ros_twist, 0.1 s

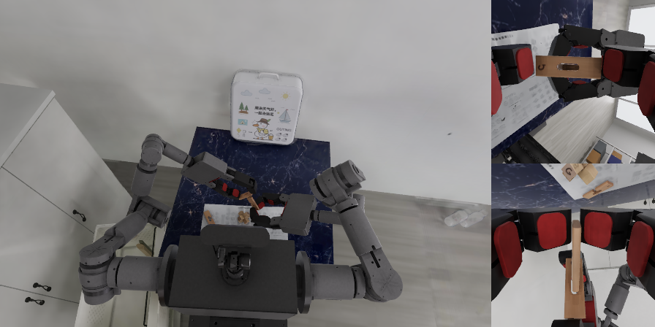R 367 -41 129, 26 87 -42, -93 34 12, 1. L 395 -20 229, -9 -77 -63, -16 -62 77, 70. Camera -156 -29 1333, 54 2 -84, 4 -100 1

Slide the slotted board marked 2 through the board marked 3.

right_twist: {linear: {x: 0.000, y: 0.000, z: 0.000}, angular: {x: 0.00, y: 0.00, z: 0.00}}
right_gripper: {position: 0.000}
left_twist: {linear: {x: -0.008, y: 0.005, z: -0.004}, angular: {x: 0.02, y: 0.10, z: 0.26}}
left_gripper: {position: 0.058}
